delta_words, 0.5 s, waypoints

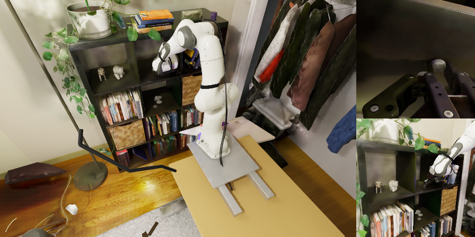R -165 839 1391, -29 86 42, -82 0 -57, 21. Camera 1211, 0 70 71, 100 0 0

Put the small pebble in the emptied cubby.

R left 1 down 7 away 3 tipaway 0 open 17
